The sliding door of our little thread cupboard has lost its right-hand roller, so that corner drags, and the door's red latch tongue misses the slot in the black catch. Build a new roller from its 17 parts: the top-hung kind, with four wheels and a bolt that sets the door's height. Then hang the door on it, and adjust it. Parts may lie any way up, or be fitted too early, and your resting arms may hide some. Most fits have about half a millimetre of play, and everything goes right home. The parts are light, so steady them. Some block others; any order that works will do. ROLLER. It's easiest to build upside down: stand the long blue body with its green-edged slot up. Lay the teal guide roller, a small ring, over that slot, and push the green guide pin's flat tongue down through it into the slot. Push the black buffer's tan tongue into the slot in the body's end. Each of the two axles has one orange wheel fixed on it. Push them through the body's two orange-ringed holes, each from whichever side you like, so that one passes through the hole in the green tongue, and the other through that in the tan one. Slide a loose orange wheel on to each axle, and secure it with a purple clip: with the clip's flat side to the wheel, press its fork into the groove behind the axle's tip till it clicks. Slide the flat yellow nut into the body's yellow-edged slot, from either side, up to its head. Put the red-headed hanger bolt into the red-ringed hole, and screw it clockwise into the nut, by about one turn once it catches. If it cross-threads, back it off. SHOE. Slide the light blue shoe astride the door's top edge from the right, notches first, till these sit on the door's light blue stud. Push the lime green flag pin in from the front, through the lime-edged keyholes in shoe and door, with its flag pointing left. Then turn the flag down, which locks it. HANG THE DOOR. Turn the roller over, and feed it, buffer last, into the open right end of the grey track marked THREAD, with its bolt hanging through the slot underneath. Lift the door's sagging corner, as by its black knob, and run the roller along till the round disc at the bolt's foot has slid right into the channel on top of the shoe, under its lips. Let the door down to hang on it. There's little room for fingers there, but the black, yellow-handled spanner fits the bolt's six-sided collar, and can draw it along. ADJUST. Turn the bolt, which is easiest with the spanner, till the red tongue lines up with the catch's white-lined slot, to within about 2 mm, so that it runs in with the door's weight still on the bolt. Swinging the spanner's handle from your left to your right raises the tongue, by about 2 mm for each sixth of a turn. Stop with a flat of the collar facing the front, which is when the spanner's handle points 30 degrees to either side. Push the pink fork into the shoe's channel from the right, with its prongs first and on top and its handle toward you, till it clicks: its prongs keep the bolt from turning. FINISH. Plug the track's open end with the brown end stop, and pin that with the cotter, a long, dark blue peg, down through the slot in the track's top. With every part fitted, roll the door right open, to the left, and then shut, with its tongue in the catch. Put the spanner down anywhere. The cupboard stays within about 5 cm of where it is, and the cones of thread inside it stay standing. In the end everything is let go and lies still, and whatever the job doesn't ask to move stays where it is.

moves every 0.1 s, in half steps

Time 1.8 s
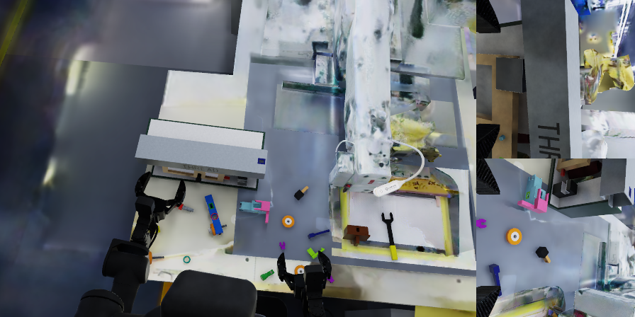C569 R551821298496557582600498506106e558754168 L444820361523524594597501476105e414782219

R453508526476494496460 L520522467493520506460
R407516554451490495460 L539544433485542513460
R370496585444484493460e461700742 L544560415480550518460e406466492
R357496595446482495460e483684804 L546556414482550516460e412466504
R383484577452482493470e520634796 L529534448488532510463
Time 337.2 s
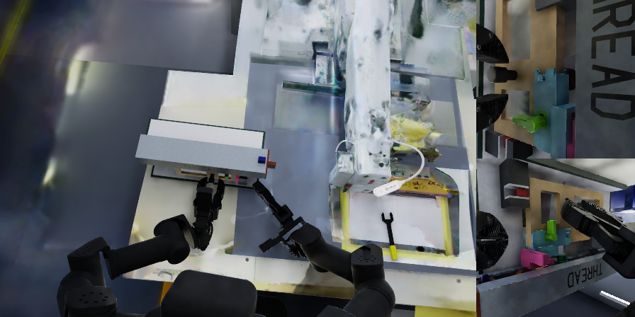C569 R517826354439489578506401490000e585762265 L481840361510550586599500489040e404773271

hold
hold
L496488480
L495474460
L496466437
L496462426
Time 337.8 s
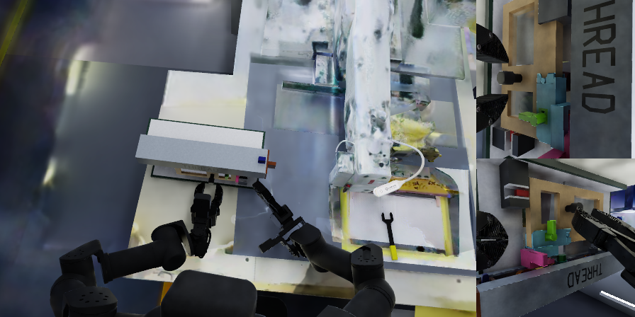C569 R517826354439489578506401490000e585762265 L479834353509550586599500489040e399772269

L495458418
L494454414
L499472444
L504492478
hold
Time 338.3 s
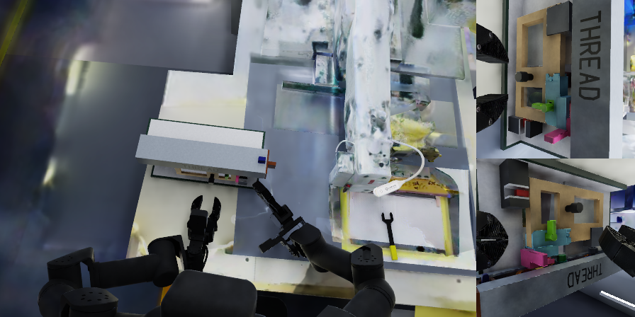C569 R517826354439489578506401490000e585762265 L478828340510550586599499489040e393770265

hold
hold
hold
hold
hold
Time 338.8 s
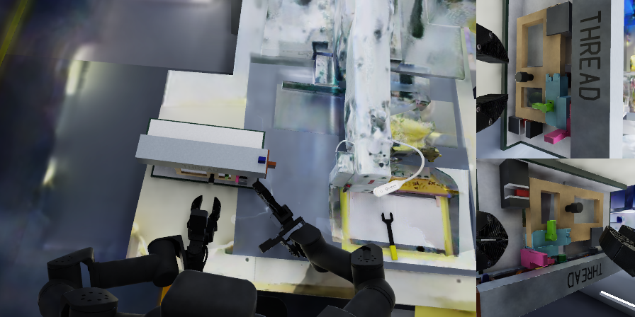C569 R517826354439489578506401490000e585762265 L478828340510550586599500489040e393770265

hold
hold
hold
hold
hold
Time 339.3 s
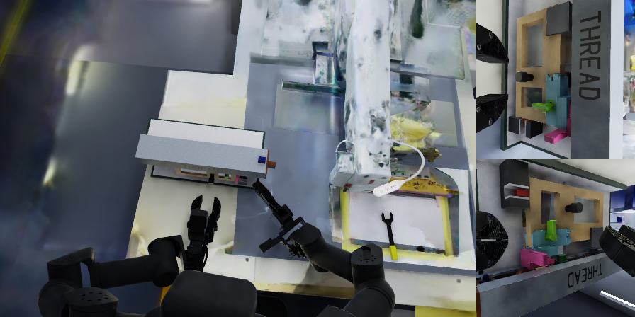C569 R517826354439489578506401490000e585762265 L478828340510550586599500489040e393770265

done
